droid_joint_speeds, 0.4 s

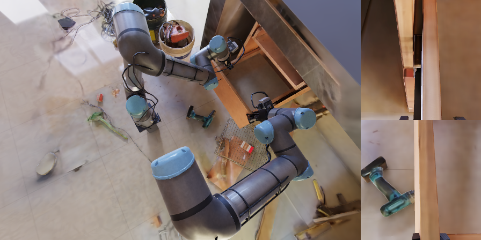R joints 84 -88 106 -108 -68 86, 512 -95 527, 5 37 -93, 100 -5 4, 18. L joints 75 -75 115 -160 -84 -193, 648 260 447, 51 -4 -86, -2 -100 3, 44. Camera 44 -105 1309, 15 22 -96, 85 -52 1

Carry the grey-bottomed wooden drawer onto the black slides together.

[0.01, 0.05, -0.05, 0.00, 0.00, 0.01, 1.00, 0.01, -0.24, -0.01, 0.25, 0.00, 0.00, 0.50]
